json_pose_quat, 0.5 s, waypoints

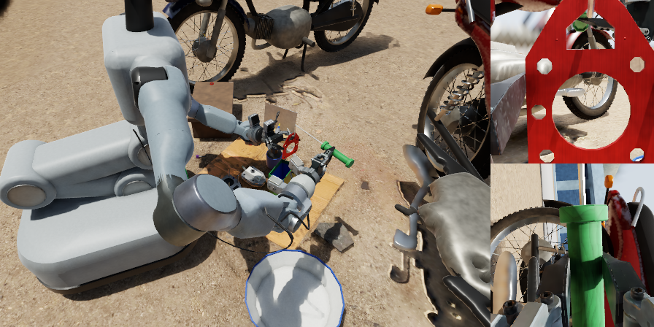R 485 -313 466, 86 50 7, -6 -3 100, 22. L 437 -139 368, 27 -89 38, -96 -29 0, 82. Camera -20 -871 1109, 24 66 -71, 94 -35 0
{"right": {"position": [0.485, -0.313, 0.466], "rotation": [0.365, 0.338, 0.591, 0.635], "gripper": 0.022}, "left": {"position": [0.437, -0.139, 0.368], "rotation": [0.495, 0.447, -0.334, 0.666], "gripper": 0.082}}

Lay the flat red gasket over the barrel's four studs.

{"right": {"gripper": 0.001}, "left": {"position": [0.433, -0.124, 0.389], "rotation": [0.494, 0.448, -0.335, 0.665], "gripper": 0.041}}
